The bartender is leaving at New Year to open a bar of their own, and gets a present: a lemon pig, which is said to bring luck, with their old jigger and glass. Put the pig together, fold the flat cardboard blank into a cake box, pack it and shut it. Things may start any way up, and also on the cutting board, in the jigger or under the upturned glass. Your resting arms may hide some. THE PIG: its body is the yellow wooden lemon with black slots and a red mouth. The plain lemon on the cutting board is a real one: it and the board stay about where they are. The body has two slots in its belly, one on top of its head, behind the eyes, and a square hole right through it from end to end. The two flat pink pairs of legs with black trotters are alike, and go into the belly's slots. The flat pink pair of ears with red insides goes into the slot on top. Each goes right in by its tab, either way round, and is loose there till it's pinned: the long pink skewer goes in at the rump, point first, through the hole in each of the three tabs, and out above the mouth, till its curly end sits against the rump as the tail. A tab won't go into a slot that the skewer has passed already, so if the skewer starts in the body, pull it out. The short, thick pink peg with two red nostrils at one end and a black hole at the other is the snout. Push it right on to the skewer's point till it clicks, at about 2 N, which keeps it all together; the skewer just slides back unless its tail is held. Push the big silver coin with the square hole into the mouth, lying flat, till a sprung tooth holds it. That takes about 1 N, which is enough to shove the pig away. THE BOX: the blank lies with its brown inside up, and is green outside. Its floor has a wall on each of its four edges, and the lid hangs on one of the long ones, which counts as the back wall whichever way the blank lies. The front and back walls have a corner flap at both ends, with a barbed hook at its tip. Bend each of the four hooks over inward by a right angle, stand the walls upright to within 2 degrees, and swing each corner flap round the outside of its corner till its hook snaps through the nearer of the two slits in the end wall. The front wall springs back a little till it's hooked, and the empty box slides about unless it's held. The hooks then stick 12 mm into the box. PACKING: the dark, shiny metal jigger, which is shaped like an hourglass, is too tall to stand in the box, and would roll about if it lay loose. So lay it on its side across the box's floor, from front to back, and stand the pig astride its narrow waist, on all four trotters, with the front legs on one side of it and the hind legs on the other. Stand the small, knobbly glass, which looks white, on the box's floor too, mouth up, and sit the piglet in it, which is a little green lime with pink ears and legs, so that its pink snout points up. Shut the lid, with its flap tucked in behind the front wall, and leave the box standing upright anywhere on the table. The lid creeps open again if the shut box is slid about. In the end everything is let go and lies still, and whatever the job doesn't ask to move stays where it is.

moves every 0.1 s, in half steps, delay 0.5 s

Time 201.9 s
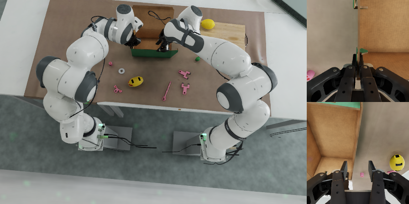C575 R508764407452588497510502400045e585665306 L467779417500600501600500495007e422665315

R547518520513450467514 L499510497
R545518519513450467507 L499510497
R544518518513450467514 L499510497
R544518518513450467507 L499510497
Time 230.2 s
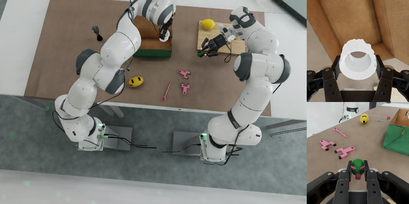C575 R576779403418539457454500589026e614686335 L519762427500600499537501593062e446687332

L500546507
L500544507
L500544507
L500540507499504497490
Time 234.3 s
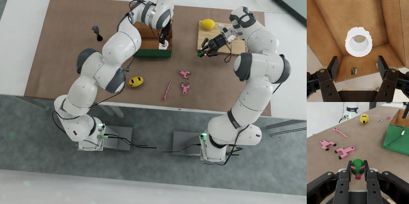C575 R576778403418539457454500589026e614685335 L521770426506600495537503593071e445687334

R481452506510504471490 L403470487500496478494
R481456504510504471490 L416474484500498483500
R478456500511506469490 L414472485501498481500
R479460498511506469490 L414472485500496478500
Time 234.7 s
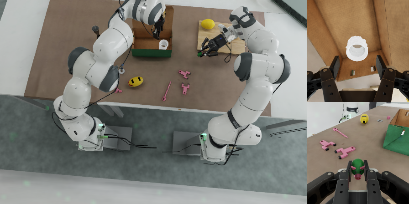C575 R576778403418539457454500589026e614685335 L511764430511599496532500595066e439681332

R481462499513508467490 L409472488501496477500
R485472497511506473490 L420476489501498481500
R479476498511506473490 L417476490501498481500
R477478501510506471490 L416476491502496479500
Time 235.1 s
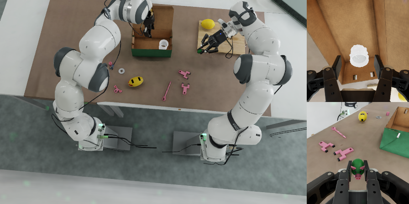C575 R574771405423548459455502589026e611680330 L498761431519598497527498596060e430674328

R472480505511508469490 L410476494503494478500
R475484505511506473490 L422480493504496481500
R471486507511506473490 L420480494502496479500
R467488509512506472490 L417480494503496478500
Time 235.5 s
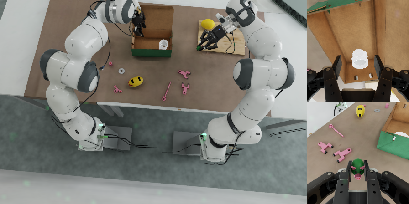C575 R571763406429561464457504590026e607673322 L486758431528596498523496597060e421668325

R462490513513508467490 L409480498503496478500
R464494510511506473490 L422484497504496481500
R460494509511506473490 L420484496504496481500
R460496512512506472490 L420484496503496478500
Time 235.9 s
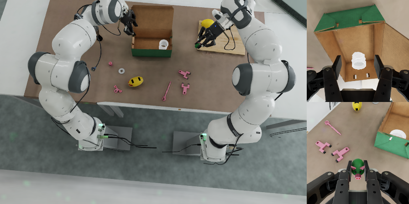C575 R568759407438571468460506591026e603669317 L474756432537593499517494598060e414665322

R455498516513506470490 L413486499503496478500
R459500513511504476490 L425486497504498481500
R455500516512504475490 L423486496502498479500
R456502518512504472490 L423484496503496478500
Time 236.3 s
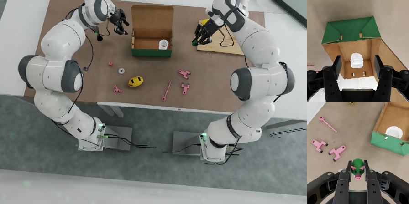C575 R563756409448581473463507593026e600667312 L462755433546589501512493599060e408663320

R450502524513506470490 L415486497501496477500
R454500522511504476490 L426486495504498481500
R449498526511504476490 L423484496504498481500
R450498531512504475490 L423484499503496478500
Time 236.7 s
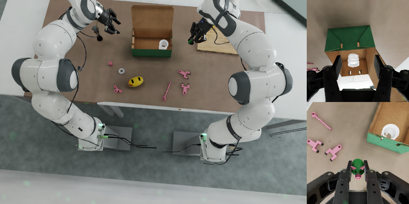C575 R557755411459588478466508594026e597665310 L449755435554584504506491599060e403663318

R444500537512506472490 L415484500503496478500
R447504534510504478490 L427488501504498481500
R442510538510504478490 L425492504504498481500
R442516543510504475490 L423496510504496481500
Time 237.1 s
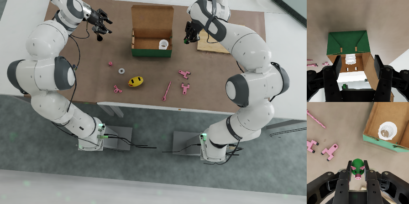C575 R551755412471594483470508595026e594665309 L437755436561579507501491600060e400663318

R438518548512504472490 L413500513502496479500
R442516543510502478490 L425502514503498485500
R440518542509502477490 L422502519503496485500
R440518542510502475490 L417500526502496482500
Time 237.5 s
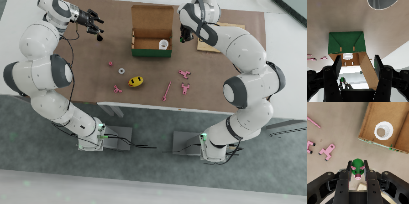C575 R545753414484598488474507596026e591666309 L425753436569572510495491599060e398663319

R439520540509504472490 L409500527502496479500
R443518534506502477490 L420504525503498485500
R440526534506504473490 L423524527504494481500
R441532537509504470490 L431538530504492476500
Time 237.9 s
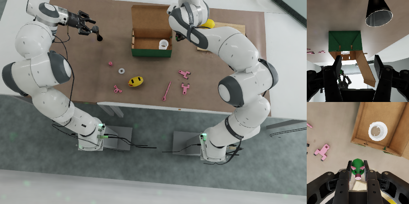C575 R538754417498600494477505597026e587668312 L414753436576564513490491599060e396663321

R441534537509504470490 L436546529504492473500
R439546536510504468490 L459568525502492475500
R445552538508506467490 L484580523502494475500
R448558537509506465490 L511590522504494476500
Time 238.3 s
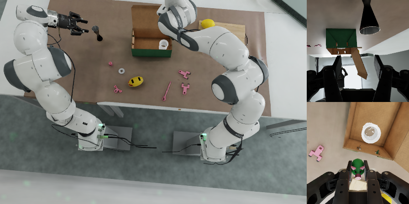C575 R532756420511599499480503598026e581672316 L402753438581555518483493598060e395666327

R459548532507504476490 L516570518504498483500
R469536527505502486490 L524570511504498483500
R481520521503500492490 L527566506504496483500
R492506516 L530570506505494479500
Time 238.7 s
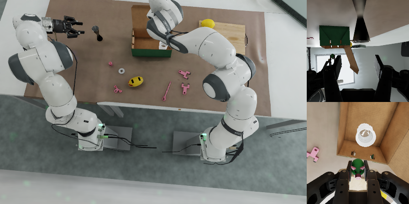C575 R525759423526596503483501598026e574678321 L394760440587543525475496597060e394671337

R494502513 L527562504505496482500
R492504509 L516540501505498489500
R490508508 L504518501506500495500
R491512506 L499498502507502497500
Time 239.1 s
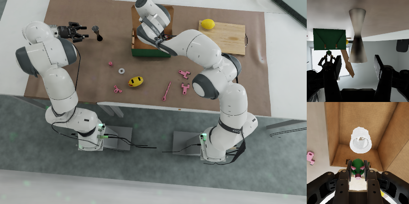C575 R520766425537593506485500599026e566686326 L397773442590534528470499596060e394678346

R495510504 L497488501507502497500
R498506503 L497488501507502497500
L499488502506502499500
R503496499 L499490502
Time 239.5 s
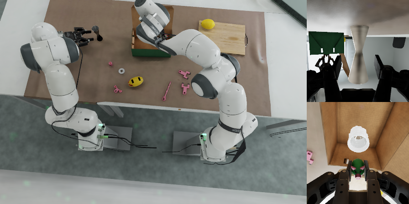C575 R520765426538592506486499599026e565687327 L401782443591528531467502594060e394683352

R501494498 L499494502
R502496497 L518500510503502499493
R502498497 L531504514502502501493
R502498497 L538508516500502500493
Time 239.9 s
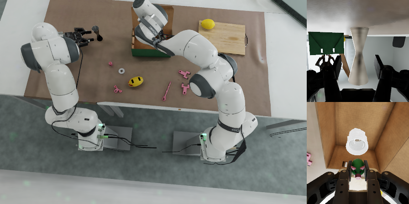C575 R519767427539592506485499599026e564689328 L401783443591527531467501594060e394683352

R502498497 L540512515
R502498497 L535516516
R502498497 L530520516
R502498497 L527520514498498506500
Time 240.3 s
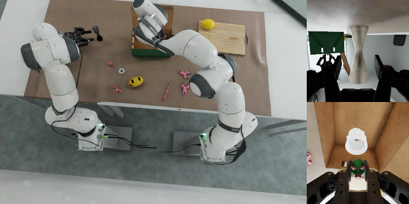C575 R519766427539592507485499599026e564689328 L402782443591525531468500595057e394683352

R502498497 L524520511498498506500
R502498497 L522520510498498506500
R502498497 L522520510497500505500
R502500497 L523522509497500505500
